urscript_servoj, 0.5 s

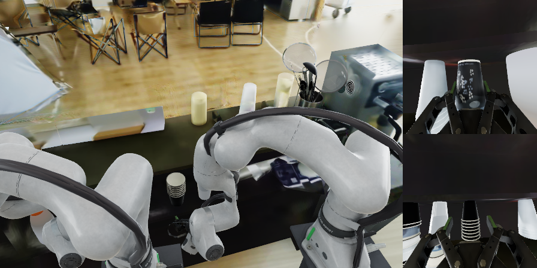R joints 55 78 7 -102 -133 114 -4, 378 107 62, 86 18 -47, -20 98 0, 90. L joints 68 76 -14 -115 -133 123 23, 429 555 79, 88 9 -47, -9 100 2, 70. Camera -462 205 1209, 76 -15 -63, -18 -98 1
servoj([0.9546, 1.3606, 0.1206, -1.7784, -2.3253, 1.9822, -0.0625]) # right
rq_move(1) # right
servoj([1.1881, 1.3338, -0.2494, -2.0111, -2.3155, 2.1431, 0.4015]) # left
rq_move(59) # left

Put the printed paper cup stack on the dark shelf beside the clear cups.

servoj([1.1618, 1.3964, -0.2713, -1.9077, -2.3398, 2.1789, 0.3572]) # left
rq_move(170) # left
